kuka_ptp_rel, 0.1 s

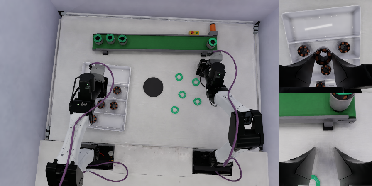R joints 7 115 56 25 4 4, 491 -251 29, 84 4 -55, 3 -100 -2, 46. L joints -4 77 49 -23 4 5, 331 279 111, 63 -10 -77, -16 -99 0, 43. Camera 159 77 1064, 15 1 -99, 5 -100 0

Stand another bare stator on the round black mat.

R: PTP_REL {A1 -0.07, A2 -0.05, A3 -0.03, A4 0.11, A5 -0.21, A6 -0.03}
R: GRIP(46.4)
L: GRIP(0.0)
